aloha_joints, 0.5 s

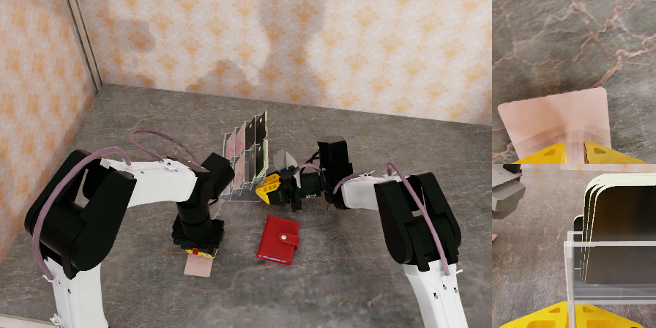R joints 25 147 98 14 -70 -34, 437 72 44, -14 97 -20, 99 15 1, 2. L joints -20 103 61 -46 3 -19, 279 172 16, 0 -5 -100, -9 -99 5, 10. Camera -193 -1 868, 64 11 -76, 17 -99 0
[-0.352, 1.801, 1.063, -0.795, 0.058, -0.329, 0.11, 0.440, 2.569, 1.713, 0.253, -1.221, -0.592, 0.02]

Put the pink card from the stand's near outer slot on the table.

[-0.358, 1.811, 1.059, -0.796, 0.003, -0.356, 0.12, 0.440, 2.569, 1.713, 0.253, -1.221, -0.592, 0.00]
